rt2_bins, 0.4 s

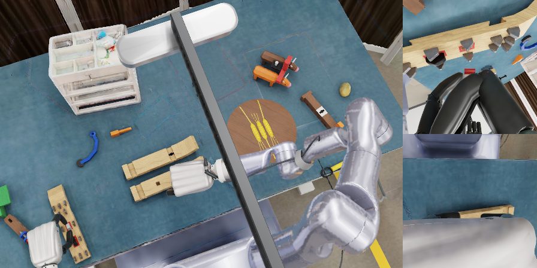R 256 15 110, -3 21 -98, 0 98 21, 32, tips -14 96 114, -32 119 142, -31 74 86, -43 74 67, -58 71 57. L 269 340 67, 33 -65 -68, 93 9 37, 17, tips 18 97 113, 43 109 139, 34 77 77, 47 83 63, 62 81 51. Camera -24 59 1262, 33 -12 -94, -35 -94 0

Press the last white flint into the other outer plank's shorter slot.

0 128 128 128 128 128 128 155 128 128 128 128 128 128 128 128 128 128 128 128 128 128 128 131 131 118 124 130 130 255 128 128 128 128 128 128 128 128 128 128 128 128 128 128 128
